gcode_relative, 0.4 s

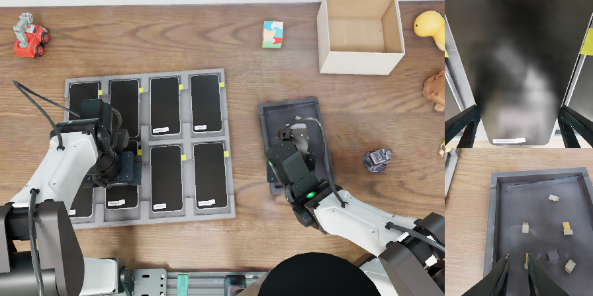R 301 -119 49, 71 4 -70, 4 -100 -2, 19. L 233 264 48, -6 -2 -100, 6 -100 1, 76. Camera 18 15 885, 33 1 -94, 0 -100 -2

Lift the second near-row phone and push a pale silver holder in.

T1 G91 G1 X0.0 Y-0.7 Z-0.3 A-0.2 B0.0 C0.3 S20.0
T2 G91 G1 X-0.3 Y0.1 Z-2.7 A0.0 B-0.1 C0.1 S60.4
